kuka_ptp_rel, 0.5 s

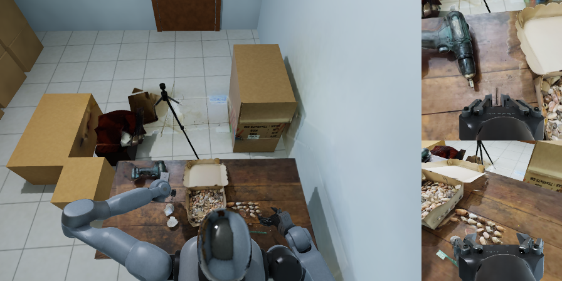R joints -118 50 58 140 32 -41 -13, 297 -265 130, 62 26 -74, 42 -91 4, 84. L joints -34 -26 93 -114 -129 25 -47, 430 256 63, 29 -3 -96, -11 -99 -1, 20. Camera -93 38 1393, 56 -1 -83, -2 -100 1

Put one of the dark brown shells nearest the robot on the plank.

R: PTP_REL {A1 8.38, A2 -28.80, A3 -16.44, A4 -0.18, A5 26.23, A6 0.21, A7 26.13}
R: GRIP(68.4)
L: PTP_REL {A1 -4.60, A2 2.16, A3 -1.65, A4 -2.76, A5 -4.67, A6 3.75, A7 -3.59}
L: GRIP(20.2)
